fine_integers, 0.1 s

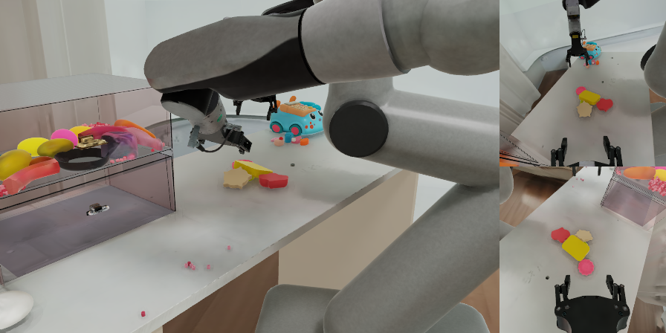R 240 -202 130, 7 71 -70, 99 4 14, 69. L 228 126 143, 9 -83 -55, -98 1 -18, 69. Camera -4 907 380, 21 -92 -33, -97 -22 0
24046,-20158,12963,-17041,-18817,-8560,6940,22753,12565,14315,15738,-17585,10392,6937

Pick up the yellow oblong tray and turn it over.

23926,-19858,12856,-17066,-18911,-8291,6940,22694,11787,13832,15713,-17670,10105,6940
